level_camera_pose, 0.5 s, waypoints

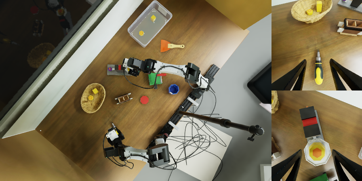R -35 1295 237, -48 87 13, 27 0 96, 69. L -157 1320 -205, -35 72 60, 86 0 50, 54. Camera 1424, 0 100 6, 100 0 0
R491824309452587513527500596069 L461830199465572560586500550054

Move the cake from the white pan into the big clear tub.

R492830308457590512526500597070 L461830199465572560586500550055
